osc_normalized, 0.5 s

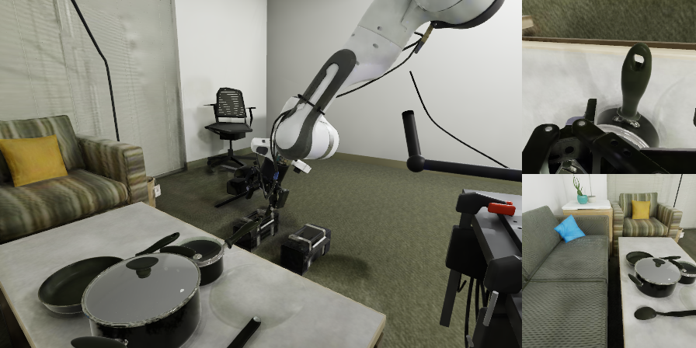R 685 -238 167, 37 5 -93, -90 26 -35, 85. Camera 291 480 516, 45 -85 -29, -88 -47 0

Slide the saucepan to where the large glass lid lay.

[0.106, 0.006, -0.276, -0.003, 0.015, -0.013, -0.92]
